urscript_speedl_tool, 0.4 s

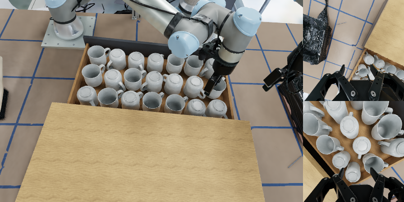R 290 651 440, -1 100 -9, 64 8 77, 87. L 453 521 371, 0 100 0, -93 0 -36, 88. Camera 795, 6 87 49, 100 -7 0

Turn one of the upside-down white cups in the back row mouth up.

speedl(in_tool([-0.036, -0.009, 0.004, -0.04, 0.03, 0.08]), a=5) # right
rq_move(1) # right
speedl(in_tool([0.000, 0.000, 0.000, 0.00, 0.00, 0.00]), a=5) # left
rq_move(0) # left
